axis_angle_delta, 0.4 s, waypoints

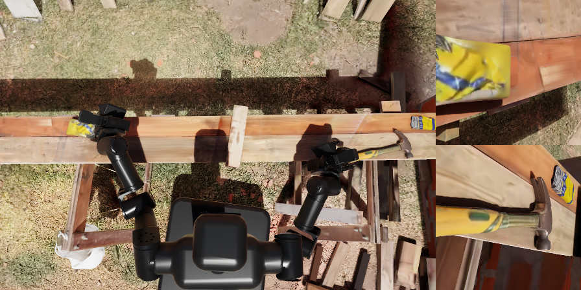R 380 -581 53, 19 -82 -55, -97 -23 0, 63. L 512 547 71, 11 70 -70, 99 -15 0, 105. Camera 149 5 1471, 20 0 -98, 0 -100 0

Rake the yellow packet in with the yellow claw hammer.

right position: 0.0 -0.5 -0.8; rotation: -0.05 -0.35 -0.93 0.6; gripper: 6.4
left position: 0.0 0.0 0.0; gripper: 10.5
